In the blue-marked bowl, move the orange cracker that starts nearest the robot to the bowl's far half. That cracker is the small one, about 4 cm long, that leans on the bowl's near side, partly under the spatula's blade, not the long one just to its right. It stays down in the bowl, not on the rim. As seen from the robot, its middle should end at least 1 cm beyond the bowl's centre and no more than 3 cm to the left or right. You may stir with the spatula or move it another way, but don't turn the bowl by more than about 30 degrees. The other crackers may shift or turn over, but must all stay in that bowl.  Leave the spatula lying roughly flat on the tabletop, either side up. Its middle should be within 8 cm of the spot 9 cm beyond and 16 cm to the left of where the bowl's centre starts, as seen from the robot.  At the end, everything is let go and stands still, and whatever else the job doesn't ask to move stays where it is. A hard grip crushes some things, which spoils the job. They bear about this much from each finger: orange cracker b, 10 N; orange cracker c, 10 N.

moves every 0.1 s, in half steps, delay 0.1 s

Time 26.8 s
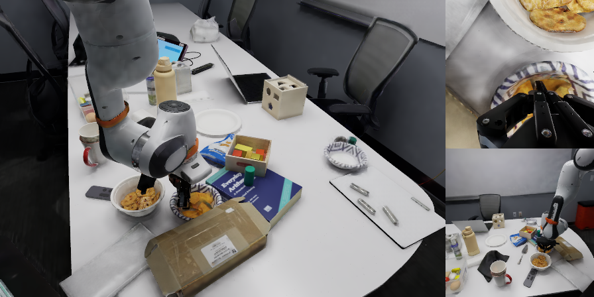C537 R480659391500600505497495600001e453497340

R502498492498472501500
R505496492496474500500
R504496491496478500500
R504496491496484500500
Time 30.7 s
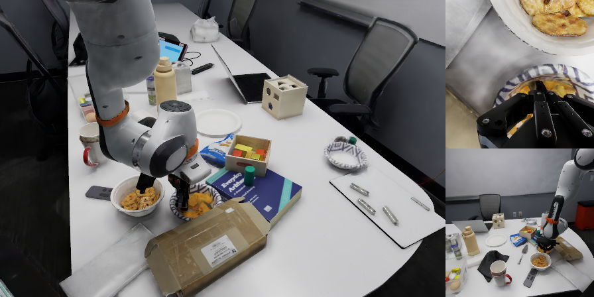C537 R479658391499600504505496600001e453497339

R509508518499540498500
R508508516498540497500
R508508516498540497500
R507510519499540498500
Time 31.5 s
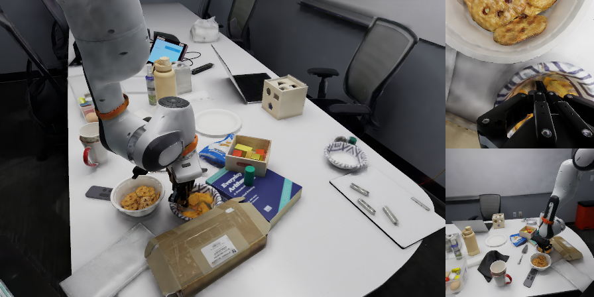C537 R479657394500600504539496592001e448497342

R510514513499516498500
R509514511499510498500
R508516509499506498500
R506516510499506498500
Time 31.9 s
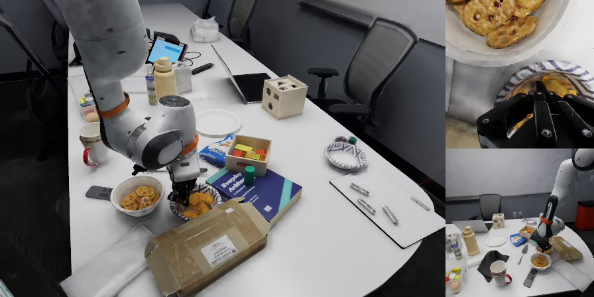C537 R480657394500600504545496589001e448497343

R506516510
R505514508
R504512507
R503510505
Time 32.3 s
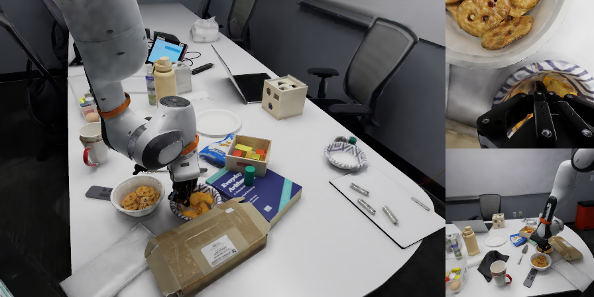C537 R480658395501600503547496588001e447498343

R502508503
R502508503
R502508503
R502506503
R502506503
R502506503
R502506503
R502506503
R502506503
R502506503
R503506505500504500500
R503506505500508500500
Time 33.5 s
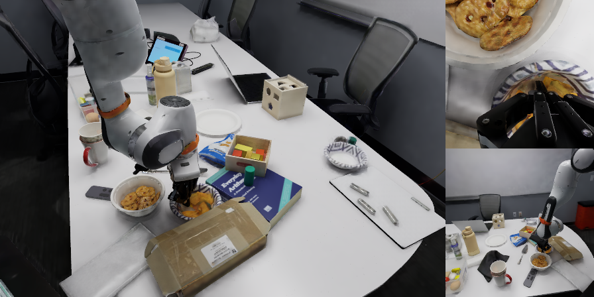C537 R480658395501600503548497588001e446498344

R504506510499518498500
R506506513501524497500
R507508515501532497500
R508508516502534499500
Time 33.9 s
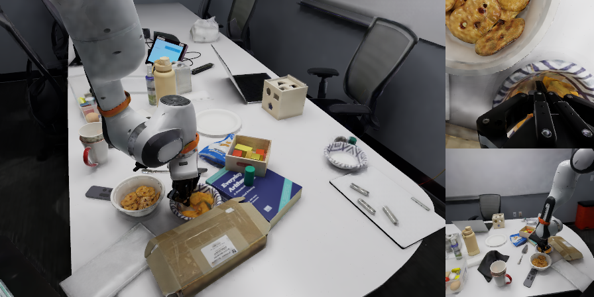C537 R480658396502600502557497582001e445498345

R508508514502536499500
R507508512500538500500
R508508509500538500500
R511508510500540500500
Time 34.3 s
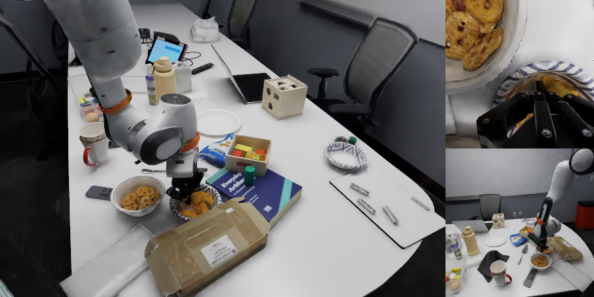C537 R481658397502600502570497571001e442499346

R511506507500540500500
R510502505500540500500
R512502504500540500500
R511502503500538500500
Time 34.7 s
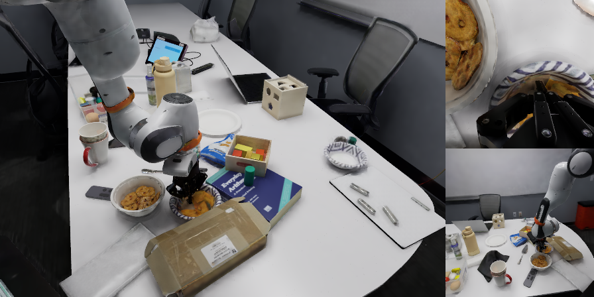C537 R482659399503600502585497553001e440501348

R511502503500538500500
R510502501499536498500
R509502499499530498500
R508502497500524500500
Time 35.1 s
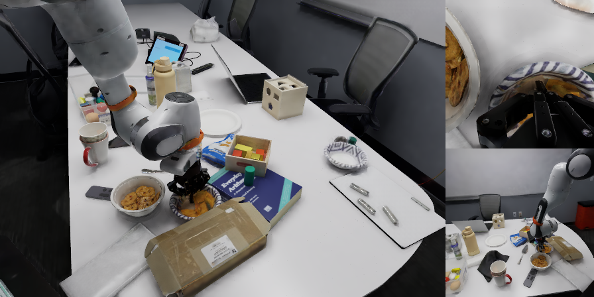C537 R483659400503600501593496537001e438502349

R505502497500514500500
R504502495500508500500
R504502495
R504500495
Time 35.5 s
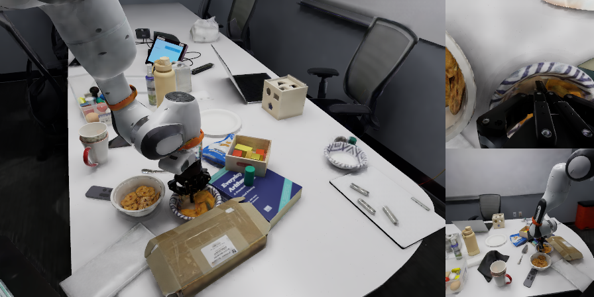C537 R484659400504600501595496532001e437502350

R504500495
R504500495
R503500493
R503500493
R503500493
R501502494
R501502494
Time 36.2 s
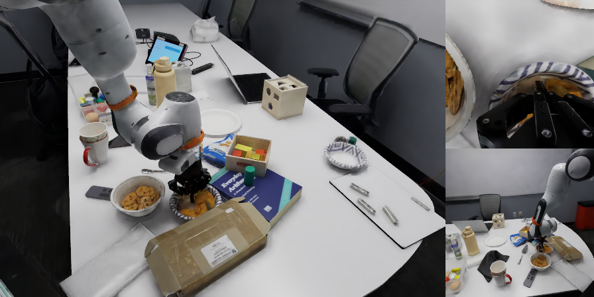C537 R484659400504600501595496531001e437502350

R500502496
R500500496
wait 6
R495488496
R492478495
R492456495
R490434495
R497408492498498501540
R500386493497498502540
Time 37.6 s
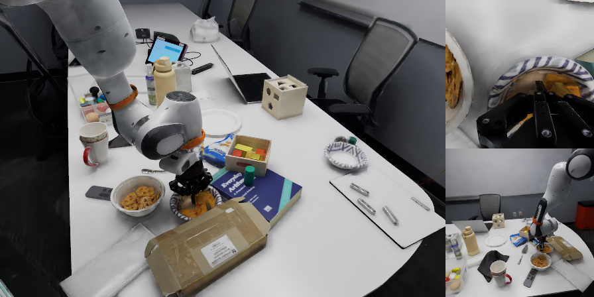C537 R486656398504600500595496530004e436499348

R514374482493498504540
R524370471492500505540
R521388470492500505540
R515408474493500504540
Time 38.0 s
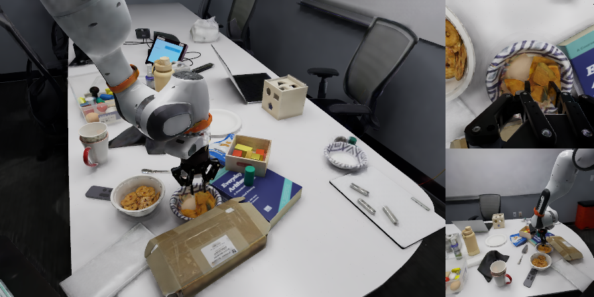C537 R491642395503600497595498531042e435492343

R500438486495500503540
R488460496498500501537
R482474502498498501527
R482478504498498501517
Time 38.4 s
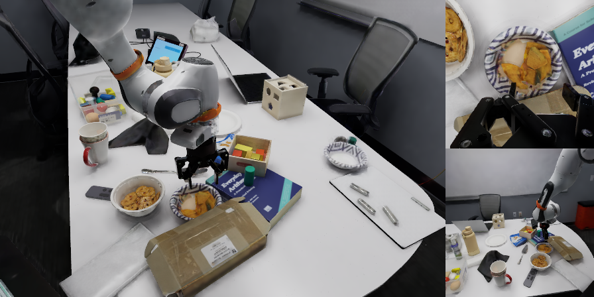C537 R493637392502600495595500531080e435487340

R485478507500498500508
R488476507
R490478506
R492482503
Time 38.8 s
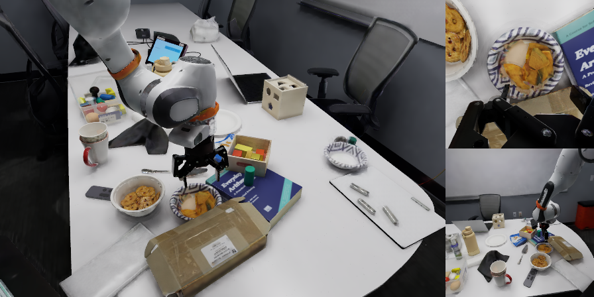C537 R492635393502600495595500532088e434486339

R496488500
R499494498
hold
R502504499
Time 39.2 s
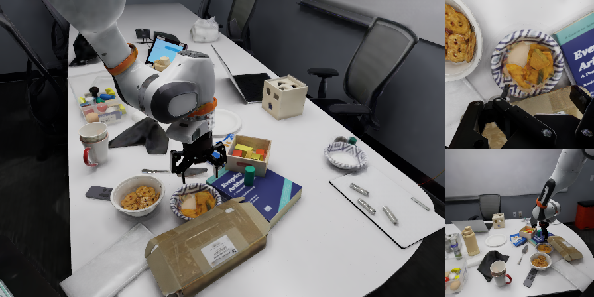C537 R491633393501600495595500531088e433485338

R500506500
R501504502
R502504503
R502504503
R502504503
R502504503
R502504503
R502504503
R502504503
R502504503
R502504503
R502502503
R502502503
R503502505
R502500503
hold
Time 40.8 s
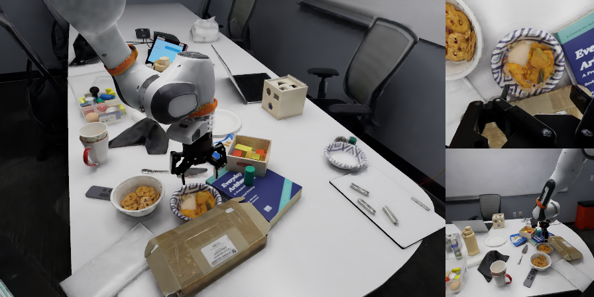C537 R491634393502600495595500532088e433485338

hold
hold
hold
hold
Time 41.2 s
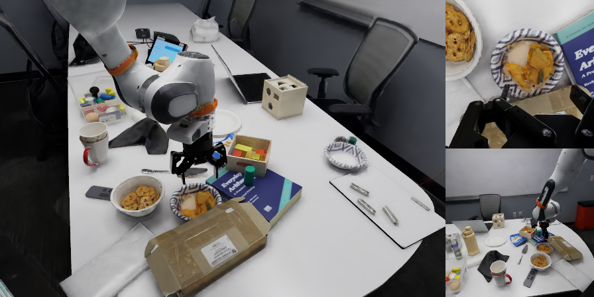C537 R491634393502600495595500532088e433485338

done
